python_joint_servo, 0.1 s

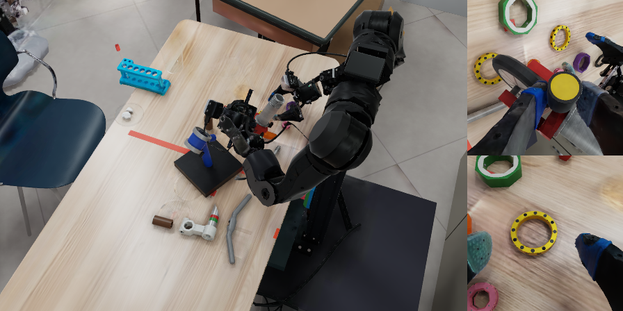R joints -12 40 -25 58 21 19 27, 240 -215 37, 75 43 -51, 50 -87 0, 66. L joints -28 -9 43 78 -68 26 62, 275 -76 137, 6 -65 -76, -8 -76 65, 22. Camera -20 739 1240, 21 -52 -83, -93 -38 0
right.servo_j([-0.215, 0.691, -0.431, 1.018, 0.370, 0.324, 0.478])
right.gripper.move(0.066)
left.servo_j([-0.482, -0.156, 0.746, 1.367, -1.193, 0.450, 1.079])
left.gripper.move(0.022)

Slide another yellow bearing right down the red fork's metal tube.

right.servo_j([-0.146, 0.654, -0.461, 0.922, 0.334, 0.346, 0.517])
right.gripper.move(0.067)
left.gripper.move(0.000)
